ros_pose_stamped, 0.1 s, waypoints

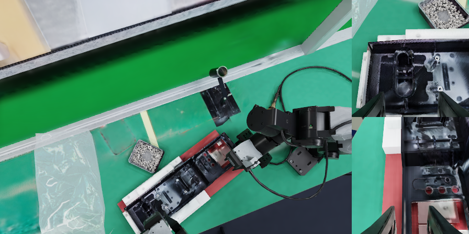R 136 -69 72, 4 72 -69, 100 -7 -2, 31. L 150 188 95, 69 -5 -72, -6 -100 1, 50. Camera 206 82 760, 19 -16 -97, -65 -76 0
right_pose: {position: {x: 0.1363, y: -0.0687, z: 0.0718}, orientation: {x: -0.676, y: -0.623, z: -0.281, w: 0.275}}
right_gripper: {position: 0.0315}
left_pose: {position: {x: 0.1504, y: 0.1881, z: 0.0953}, orientation: {x: 0.928, y: -0.028, z: 0.372, w: 0.014}}
left_gripper: {position: 0.0502}

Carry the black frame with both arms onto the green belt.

right_pose: {position: {x: 0.1362, y: -0.0685, z: 0.0715}, orientation: {x: -0.676, y: -0.622, z: -0.283, w: 0.276}}
right_gripper: {position: 0.0309}
left_pose: {position: {x: 0.1514, y: 0.1915, z: 0.0948}, orientation: {x: 0.926, y: -0.029, z: 0.376, w: 0.008}}
left_gripper: {position: 0.0504}
